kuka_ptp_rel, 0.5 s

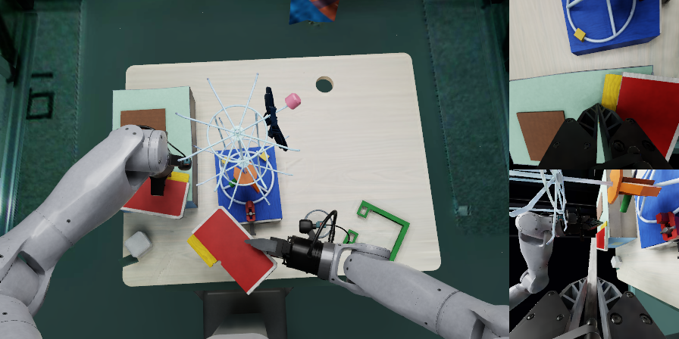R joints -84 -38 19 -85 105 15 42, 223 -33 191, 27 95 -17, -4 -17 -98, 12. L joints 53 -56 -25 -78 27 32 -62, 412 158 124, 12 -3 -99, -99 9 -13, 0. Camera 149 -38 1163, 23 -1 -97, -5 -100 0

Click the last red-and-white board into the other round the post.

R: PTP_REL {A1 0.17, A2 0.85, A3 1.14, A4 2.65, A5 1.19, A6 0.59, A7 3.43}
R: GRIP(0.0)
L: PTP_REL {A1 -1.06, A2 1.70, A3 -0.28, A4 -3.31, A5 -0.06, A6 1.42, A7 -2.27}
